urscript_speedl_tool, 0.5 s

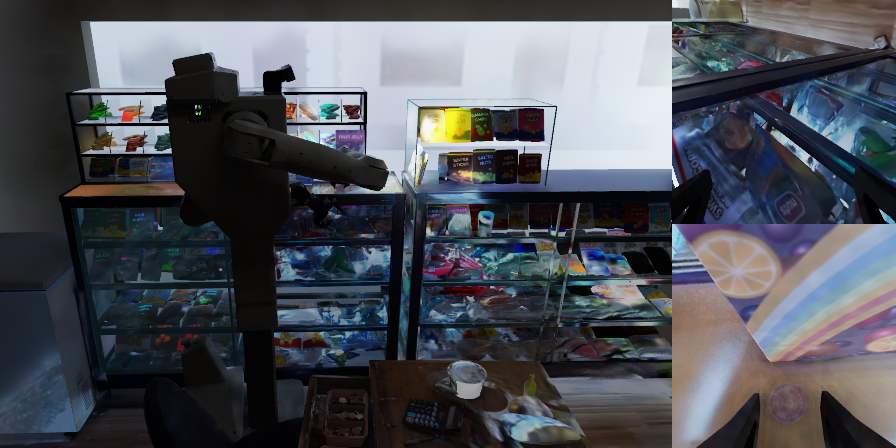R 16 622 2201, -7 76 65, 100 10 -1, 38. L 0 740 2075, 75 66 11, -65 75 -8, 89. Camera 640, 0 34 94, 100 0 0

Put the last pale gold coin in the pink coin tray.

speedl(in_tool([-0.008, 0.003, 0.014, 0.00, -0.01, 0.00]), a=5) # right
rq_move(144) # right
speedl(in_tool([0.000, 0.000, 0.000, 0.00, 0.00, 0.00]), a=5) # left
rq_move(3) # left
